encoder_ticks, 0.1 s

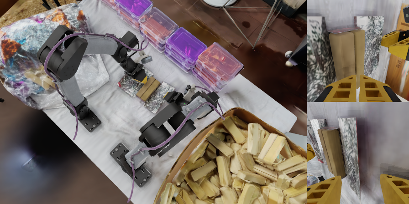R joints -7 117 71 -58 -45 -19, 319 -83 38, -9 72 -69, 7 -69 -72, 46. L joints 6 105 52 -35 51 -1, 300 64 57, 11 -77 -63, 7 -62 78, 0. Camera 98 -202 893, 19 19 -96, 71 -71 0
1967,3384,2858,1390,1540,1834,46,2121,3238,2636,1649,2629,2033,0

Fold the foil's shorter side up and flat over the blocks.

1971,3388,2850,1392,1526,1826,47,2120,3253,2639,1645,2669,2036,0
